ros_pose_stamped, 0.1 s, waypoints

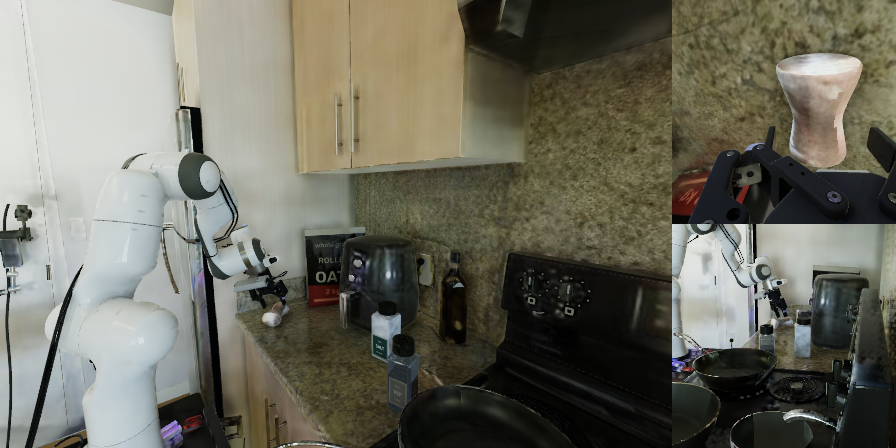R 488 356 56, 34 -4 -94, -57 78 -24, 88. Camera 27 -648 530, 61 78 -14, 79 -62 -2
pose: {position: {x: 0.4881, y: 0.3556, z: 0.0560}, orientation: {x: -0.321, y: 0.931, z: -0.077, w: 0.155}}
gripper: {position: 0.0880}

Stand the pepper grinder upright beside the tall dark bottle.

pose: {position: {x: 0.4626, y: 0.2740, z: 0.1260}, orientation: {x: -0.331, y: 0.930, z: -0.079, w: 0.138}}
gripper: {position: 0.0887}
